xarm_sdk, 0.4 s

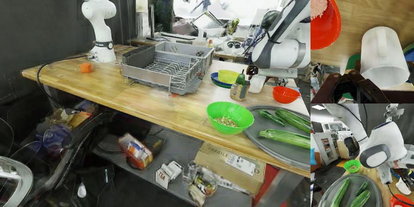R 649 -285 69, 37 -34 -86, 68 73 0, 72. Camera 193 541 407, 75 -39 -54, -45 -89 2
arm.set_servo_cartesian([649.0, -284.6, 69.0, 179.7, 30.4, 137.1])
arm.set_gripper_position(691)

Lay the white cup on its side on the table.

arm.set_servo_cartesian([642.3, -276.4, 126.5, 181.6, 30.1, 139.5])
arm.set_gripper_position(300)
